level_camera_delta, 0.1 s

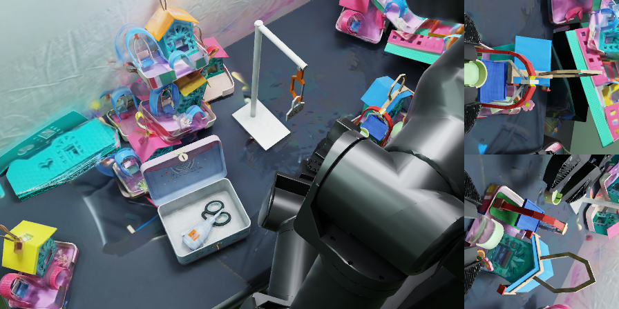R 460 987 559, -72 47 51, 43 -28 86, 30. L 284 994 569, 59 43 68, 75 0 -66, 27. Camera 1084, 0 89 46, 100 0 0

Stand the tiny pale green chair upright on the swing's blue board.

R500500500500500500499 L504499501500501500495
